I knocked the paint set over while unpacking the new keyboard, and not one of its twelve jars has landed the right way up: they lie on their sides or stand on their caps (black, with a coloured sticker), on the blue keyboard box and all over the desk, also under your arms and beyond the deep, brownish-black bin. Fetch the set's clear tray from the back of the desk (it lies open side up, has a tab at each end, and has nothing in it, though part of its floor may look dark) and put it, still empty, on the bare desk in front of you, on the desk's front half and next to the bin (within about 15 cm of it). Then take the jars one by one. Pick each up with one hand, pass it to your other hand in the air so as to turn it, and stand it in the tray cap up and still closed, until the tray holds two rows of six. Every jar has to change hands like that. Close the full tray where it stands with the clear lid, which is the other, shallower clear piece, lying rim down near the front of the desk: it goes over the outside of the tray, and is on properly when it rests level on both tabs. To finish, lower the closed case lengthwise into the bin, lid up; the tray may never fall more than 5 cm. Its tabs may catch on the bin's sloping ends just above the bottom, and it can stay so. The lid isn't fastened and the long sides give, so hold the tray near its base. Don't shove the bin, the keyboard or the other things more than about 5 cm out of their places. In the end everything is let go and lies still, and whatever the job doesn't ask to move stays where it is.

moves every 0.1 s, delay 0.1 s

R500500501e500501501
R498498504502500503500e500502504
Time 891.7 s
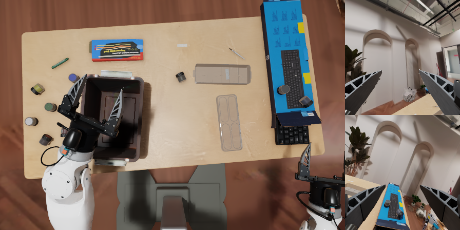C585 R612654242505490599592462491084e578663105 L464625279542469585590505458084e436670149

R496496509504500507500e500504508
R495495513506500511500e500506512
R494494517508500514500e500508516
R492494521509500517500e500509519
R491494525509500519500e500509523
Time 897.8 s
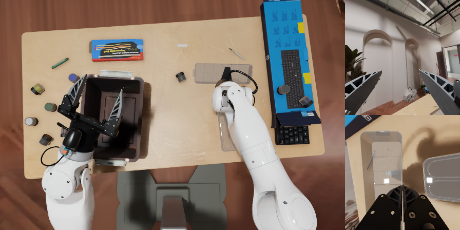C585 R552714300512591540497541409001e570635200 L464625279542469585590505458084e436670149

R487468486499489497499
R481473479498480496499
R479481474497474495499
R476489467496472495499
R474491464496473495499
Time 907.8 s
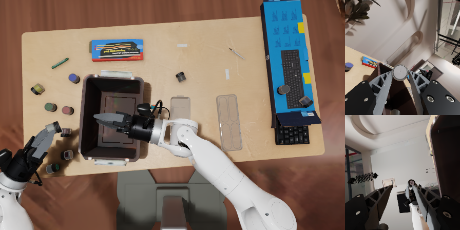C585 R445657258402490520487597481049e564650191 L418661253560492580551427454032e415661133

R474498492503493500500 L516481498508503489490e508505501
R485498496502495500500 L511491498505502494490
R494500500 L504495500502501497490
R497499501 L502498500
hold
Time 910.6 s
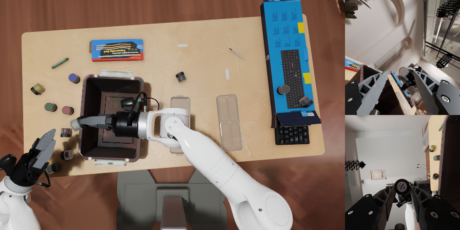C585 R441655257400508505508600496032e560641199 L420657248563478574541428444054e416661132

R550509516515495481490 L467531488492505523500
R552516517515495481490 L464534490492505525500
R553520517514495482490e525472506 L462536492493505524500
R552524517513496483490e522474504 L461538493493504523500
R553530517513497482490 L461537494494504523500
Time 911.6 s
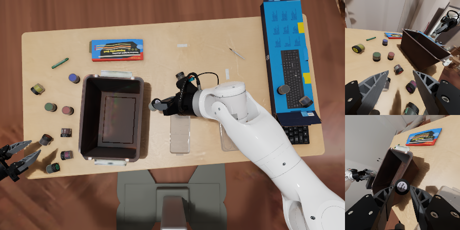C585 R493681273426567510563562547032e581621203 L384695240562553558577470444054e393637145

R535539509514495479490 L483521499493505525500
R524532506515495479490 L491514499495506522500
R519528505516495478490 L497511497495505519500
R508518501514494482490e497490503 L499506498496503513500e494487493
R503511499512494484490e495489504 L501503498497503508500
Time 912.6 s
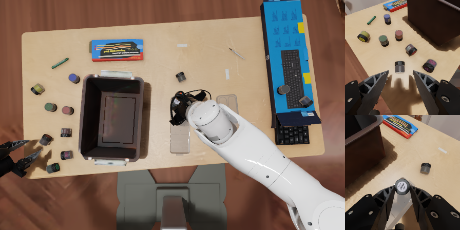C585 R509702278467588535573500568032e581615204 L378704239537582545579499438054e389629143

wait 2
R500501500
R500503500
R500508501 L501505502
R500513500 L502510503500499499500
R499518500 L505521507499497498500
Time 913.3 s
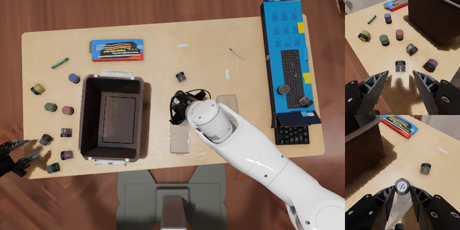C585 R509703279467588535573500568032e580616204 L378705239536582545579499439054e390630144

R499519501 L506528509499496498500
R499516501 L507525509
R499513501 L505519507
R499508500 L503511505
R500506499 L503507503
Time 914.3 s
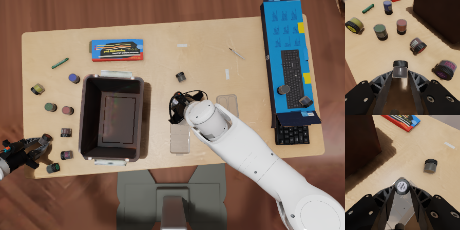C585 R508711280467588535573500568032e576619205 L380717243536582545581497442032e394637150

L502501500500500500469
R500499500500500500514 L502500500
R500496500500500500506 L501499499
R500492500 L500495499
R500488501 L500491500
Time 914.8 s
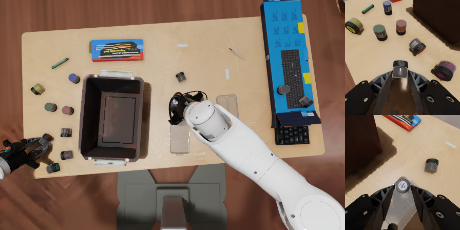C585 R508711279467588534573500569039e576619205 L381717243536582545581496442032e394637149

R496479500500500502500 L501478501501501500490
R491471498498499504500 L504467502502501499490
R481464496495499509512 L510452503506503498490
R473462494493498514512 L516443504510504497490
R468462492493498514507e499485503 L521442504510504498490
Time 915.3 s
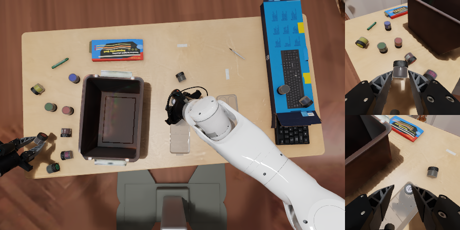C585 R502698277458586529571511570045e578615205 L384700245540577550580497440032e390631143

R466462491493498513500e495485504 L527445504509505498490
R461463490494497512500 L535449506510505497490
R460466489494498512500 L539453508510505497490
R458466488494498513500 L549466510511505496490
R458467487494498513500 L556475514513505495490
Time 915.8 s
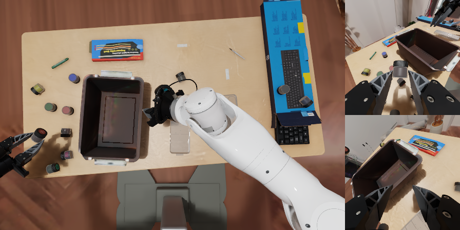C585 R480678271435575515561539569049e574610207 L404672249549562561575506434032e389627134

R458470487493498513500 L561494513513506494490
R457473486491497514500e482498504 L562507515514506495490
R463480487490497516500e482503503 L561518513514506494490
R470486490491497517500 L560520513514506493490e522539507
R481496493492498514500 L551511512513506494490
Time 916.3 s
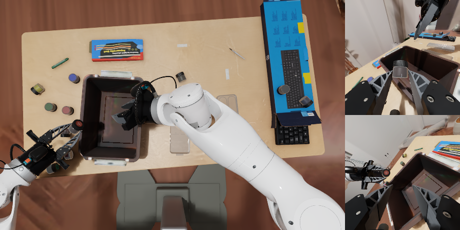C585 R461666264418557502544562565049e567611208 L431675255560542568569515429032e394638133

R488501495493499511500 L544498511513505494490
R495502498495499508500 L527492508510503496490
R497503499497499505500 L517492504505502497490
L506494503
L503496502
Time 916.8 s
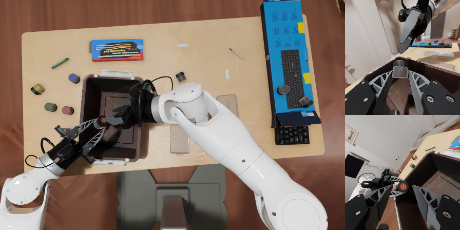C585 R456666262410543495532574559049e563617208 L447675259567526569566521428032e401649135

L501498501
hold
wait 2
R496504497
R491509494
R486514490
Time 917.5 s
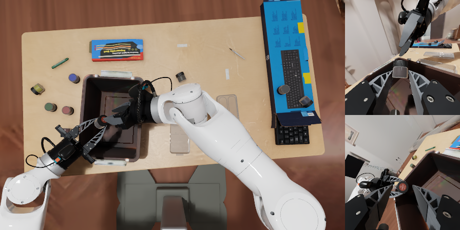C585 R455667262410542495532574560049e562618208 L448675259567526569566521428032e401649136

R484515489
R488511492
R494506496
R498502499500500500460
R500501500500500500460
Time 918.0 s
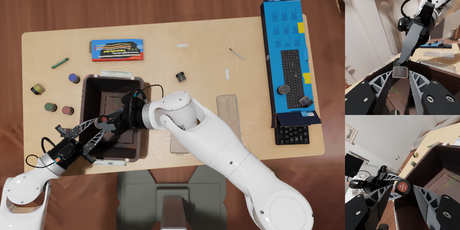C585 R449672258410543495532574560035e559621207 L448675259567526569566521428032e401649136

R500500500500500500465
R499499499500500500469
R499499499500500500469
R500499499499500500469
hold
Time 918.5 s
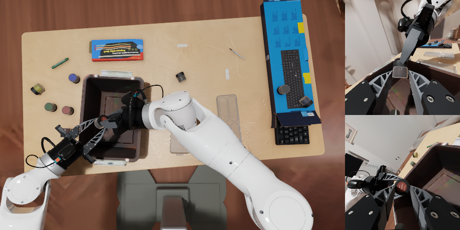C585 R449672258410543495532574560032e559621207 L448675259567526569566522428032e401649136

hold
R504496502 L500500500500500500523
R509492505 L500500500500500500523
R523490511503501496490 L494499496500500500518
R536489516506502491490 L489497492
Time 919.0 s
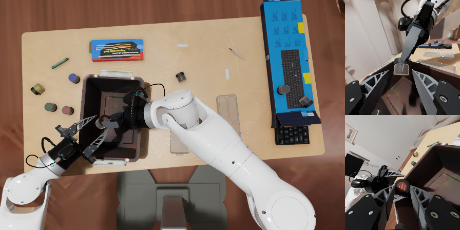C585 R452671259410544495532574559032e561619207 L447674259567526569566522428052e401648135

R549495520508503487490 L472498492497496501500
R556503520510503485490 L459500494494492501500
R560512520509503485490 L447507501491488501500
R559517519508503485490 L439514508490486501500
R558524518508503486490 L437519513491487501500
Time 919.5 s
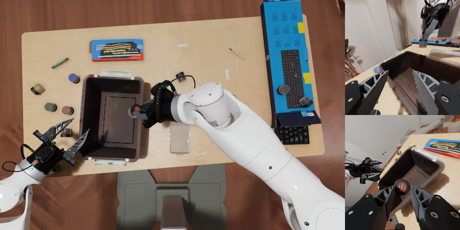C585 R478672267423564506551555567032e576610206 L428676258557533575575515436053e398644132

R557527518508503487490 L438521516491488500500
R555534517508503486490e514493495 L442525517491488500500
R552536516508503486490e510495496 L444527518492488500500
R547539513509503484490 L448532517491487500500
R543541513510504482490 L450534518490485500500
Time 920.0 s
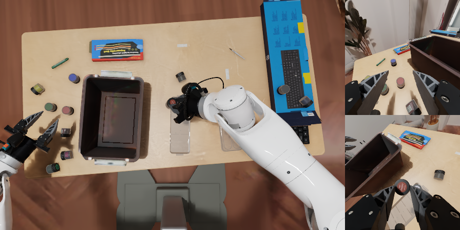C585 R509691276446581522567526570032e584608204 L394691267537548580589506455053e397643142

R527533507509503483490 L465530514489485500500
R515523503508502485490 L479524510489484500500
R504511501506501490490 L493514505492489500500
R501506499503501493490 L501507501495494500500
R501503500501501497490 L502501501
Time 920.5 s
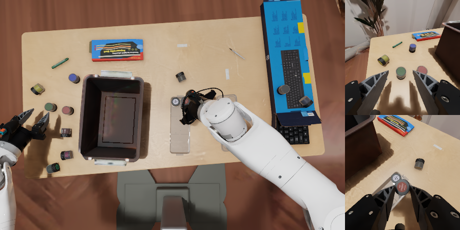C585 R517701278466588534573502569032e584609203 L383703271518561577597501476053e400645149

L503500501
R501500501
R502500502
R502500502
R502500502
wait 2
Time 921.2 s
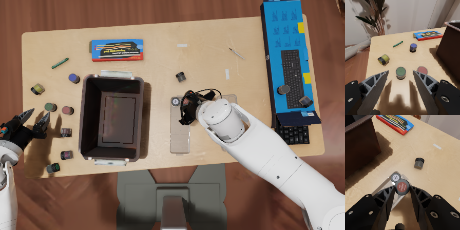C585 R517701278468588534573500568032e583609204 L384703271517562576597500478053e400646150

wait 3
R500502500
R500504500
R499509499 L500504502
R498512499 L501509504
R499515500 L501519508
R499517501 L502526512
R499515501 L502524512
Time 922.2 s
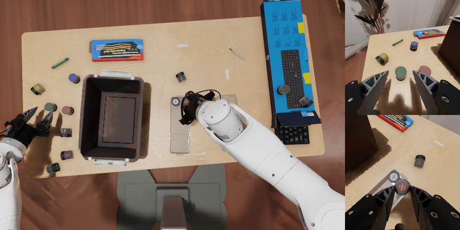C585 R517708279468588535573500568032e582612204 L384710274517562576597501477053e403647154

R499512501 L502518510
R499507502 L500510506
R499505500 L500506503
R498502499 L499502501501500500460
L500501500500500500460
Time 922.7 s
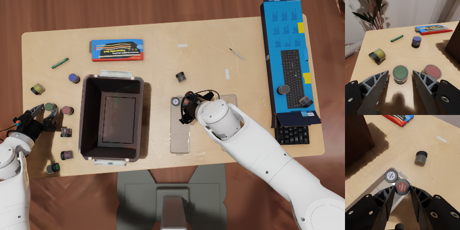C585 R517711280468588534573500568032e580614204 L385715277517562577597500478046e406649160

L499501499500500500461
L499501499500500500468
L499501499500500500468
L499501499500500500468
R500498500500499500514 L499500499
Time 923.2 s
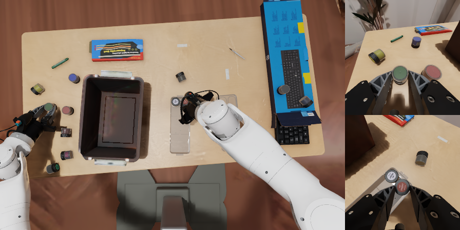C585 R517711279468588534573500568032e580614204 L385715277518561577597500477033e406649160

R500496500500500500506 L499499499
R500490501 L500494499
R500485501 L500490500
R494475499499500505500 L503479500501500495490
R488468496498500510500 L507470498501499490490
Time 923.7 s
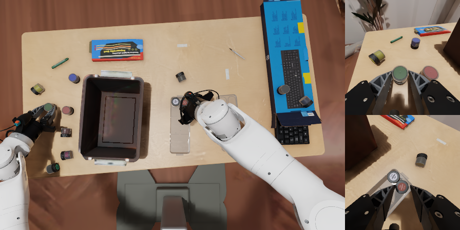C585 R516707279467588533573502569038e581612204 L386713277519562577597498477033e405649159

R481464494496501517512 L513463496501498483490
R475463491494501523512 L521461494502498476490
R471463489494501523507 L526461493503498475490
R467464487494501522500 L531462491502498476490
R462464484494500522500 L538463489502498476490
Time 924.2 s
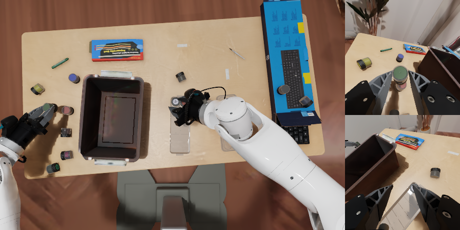C585 R501687273435571526566536566049e589611201 L399692273540547579588457481033e405651151

R462464484494501521500 L540464489502498477490
R460465483494501521500 L542467488502498477490
R459465483494500521500 L543467488502498477490
R460468483494500522500 L543470487502498477490
R459468483494500522500 L542470488503498478490e526519482
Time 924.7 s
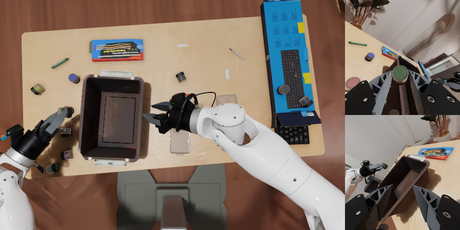C585 R482670266414546521549563560049e590615200 L418676268552528581565426484033e414660142

R462473483493500523500 L540472489502498477490e525515482
R464474486493500525500 L538476489501498478490
R472483489492501525500 L536475489502498477490
R477487492492501525500 L535472490503497475490e531512484
R485494496493501521500 L528475492502497477490e519506482
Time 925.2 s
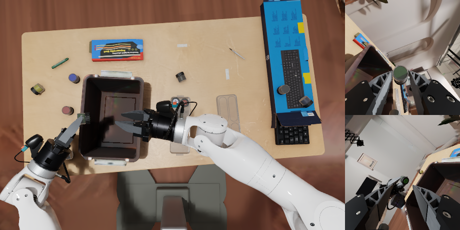C585 R463656259402505519514585551049e584626199 L438662262555502584528405483033e430669135

R490498499495501518500 L526482491500499481490
R495499501497501512500 L517486495501499488490
R497501501497500507500 L511490497501500493490e494497490
R500498502499500504500 L504495499500500496490e487495492
L503501498
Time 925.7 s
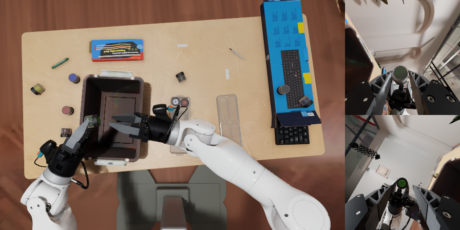C585 R459655258403483519493589545049e577636198 L447654259551487585503401483033e436671129

hold
hold
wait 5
R493500499
R486499498
R478498496 Le486495496
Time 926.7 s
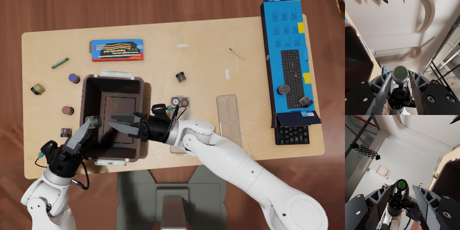C585 R457655258404482520493589545049e575636198 L447654259551487585503401483033e434670128

R475498497 Le483493495
R482499498 L502502499
R491500499
R497500501500500499460
R498500500499500499460 Le490495497
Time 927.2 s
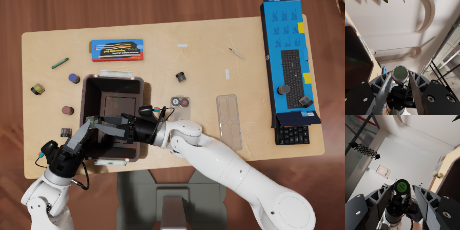C585 R449654257403483519493589545035e570637199 L448654259551487585503401483033e431669127

R500499500500500500465 Le490496497
R500500500500500500469
R500500500500500500469
R500500500500500500469
hold
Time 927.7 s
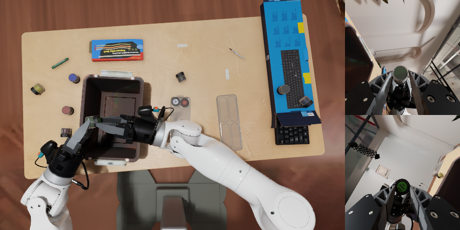C585 R449654257403483519493589545031e570637199 L447654259551487585503402483033e429668127

hold
R507501501 L500501500500500500522
R514501502 L500500500500500500522
R525506505502499492490 L495501494500500500518
R531510506504498484490 L491502487e489492486
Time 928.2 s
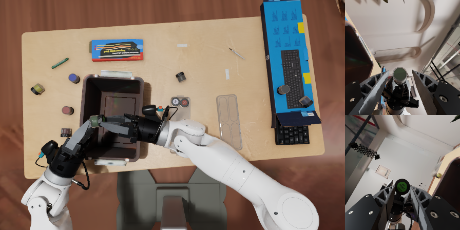C585 R454656257403487518497589545031e575634199 L447654258552487585503402483053e428667125

R538513510506499478490 L484501475e485487474
R540519509506498474490 L479501465
R544524510507498474490 L482501471
R545527511507498475490 L487501481
R546533510506498475490 L494499491e488489489
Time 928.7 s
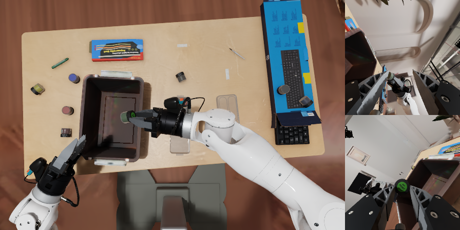C585 R474667262405526516531578554031e587622199 L440654246552487585502402483053e424662115

R545534511506498475490 L497500497e486490494
R543536511506499475490 L501502499
R542537512506499475490
R538537510506498474490
R533536509506498474490
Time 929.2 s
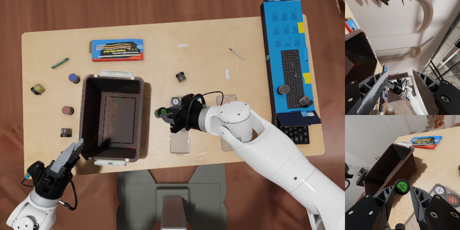C585 R497687267427566518560550562031e590613200 L439654245552487585503402483053e421659113

R523529506507497473490 Le492494498
R519525505507497472490 Le491493498
R508515502506497476490
R503510500505498479490
R499504499503498486490
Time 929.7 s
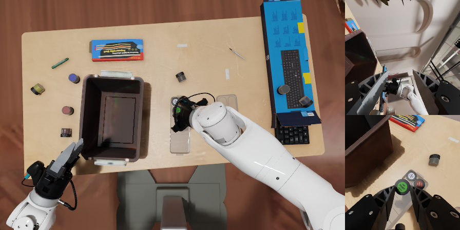C585 R509701270465590525573510567031e583609204 L439654245552487585503402483053e419658113

R497501499502498492490
R500500501501500496490
hold
hold
hold
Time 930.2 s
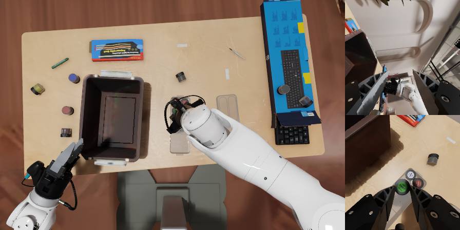C585 R508701269475593527573500569031e578608206 L439654245552487585503402483053e418658112

hold
R500501500 L496502496
R501503500 L491504491
R501509501 L485512495498500510500
R501514500 L481519501496501518500
R499518499e492503502 L476523508494502523500e469480511
R498519500e490503503 L474528514493502526500e465477516
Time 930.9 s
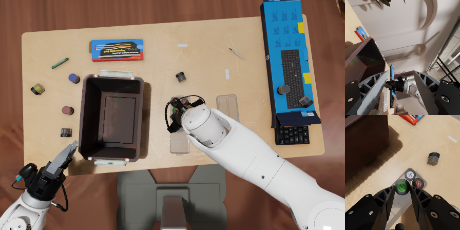C585 R509705270475593527573500568031e577609206 L432660244554499584519403486053e414654113

R499515501 L472532519493503527500
R500512502 L471534522494503526500
R499509501 L470534525494502526500
R500506499 L470534527494502525500
R500503499 L471533527494502525500
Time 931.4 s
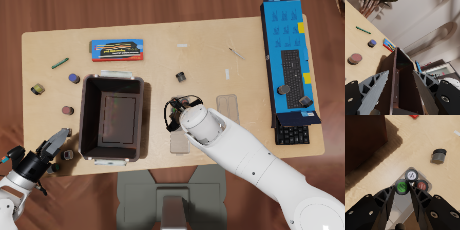C585 R508711271475593527573500568031e573611207 L416681255548538579567426496053e399644127

R500502499 L472533526494502525500
R500500499500500500514 L475530524494503526500
R500498499500500500506 L478527522494503527500
R499491499 L484521518494502527500
R500484500 L489518513494502527500
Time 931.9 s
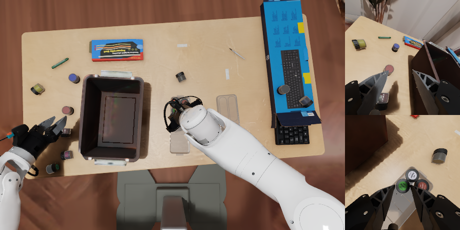C585 R508710270475593527573500568038e574611207 L404697265527564572592462499053e395640141

R494474500497501507512 L496511509495503524500
R490468499494502514512e513484497 L500506505495503521500
R486464500491503520507e515487496 L503503503497503514500
R483464499489503523500 L505501503499502508500
R480462500489505524500 L502500502499500504500
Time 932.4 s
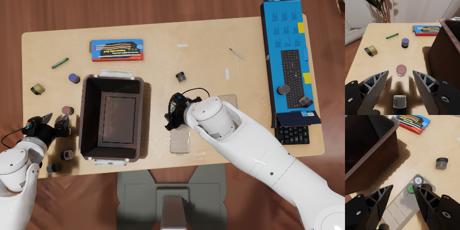C585 R501693269450585516571529564049e579606206 L400703268502575566600500497053e396640148

R476461499489505525500 L504499502
R472462497488504525500 L502498501e497495501
R471462497488504524500 L502499501e496494501
R470463497488504525500 L499498501
R470465497488504525500 L500498501
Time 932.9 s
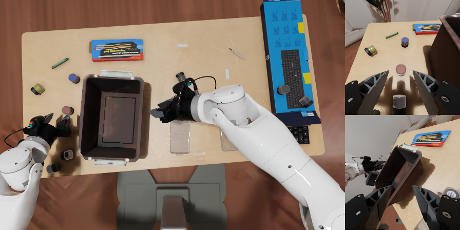C585 R485671268417555506551571548049e581610204 L401703268501576565600500497053e395639148

R472471497488504525500
R473473496488504526500
R478482496487505526500
R480486496487504527500
R486494496488504523500
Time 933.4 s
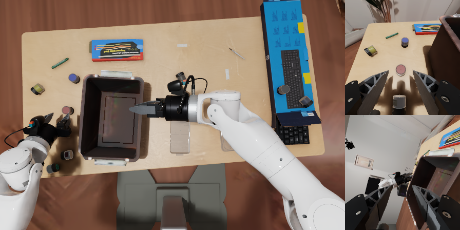C585 R473658267401515505516594529049e579620204 L401703268502576565600500497053e395639148

R490498497490504520500 Le496493501
R494499499493502514500 Le496493501
R496502499495501508500
R499500501498501504500
hold
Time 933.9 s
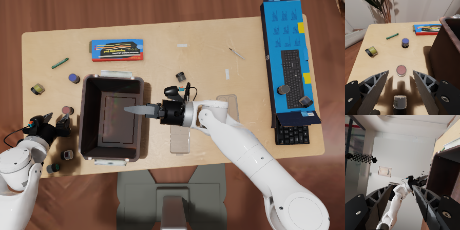C585 R469656266401489509490598516049e573630202 L401702268501576565600501497053e394638149

hold
hold
hold
hold
hold
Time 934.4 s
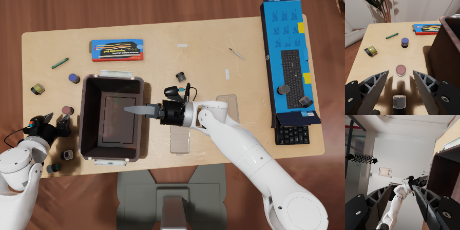C585 R469656266401489509490598516049e573631202 L401702268502576565600500497053e395638150

hold
L500505502
L500510504
L502521507
L502529511500501499500
L503527509
L501520507
